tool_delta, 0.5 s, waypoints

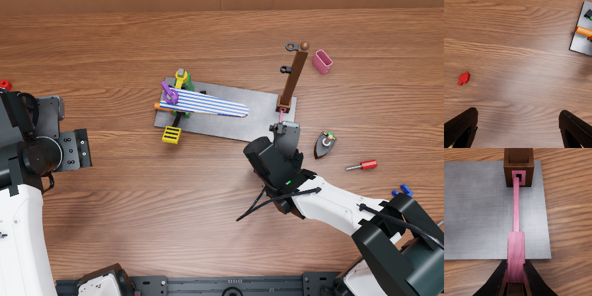R 138 869 302, 11 70 70, 98 1 -17, 13. L -296 679 236, -6 89 45, 99 0 13, 69. Camera 912, 0 95 33, 100 0 0

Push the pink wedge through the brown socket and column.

R496503506499500498487 L500500500500500500501
